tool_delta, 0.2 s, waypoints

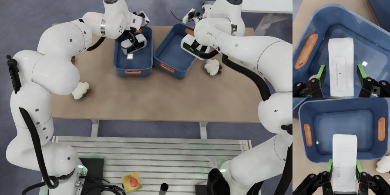R 245 946 748, -20 97 16, 61 -1 79, 47. L -63 1053 849, 22 97 13, 50 0 -87, 66. Camera 1118, 0 90 44, 100 0 0

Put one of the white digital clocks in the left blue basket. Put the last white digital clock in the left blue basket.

R521483504502500493459 L500500497499499499500
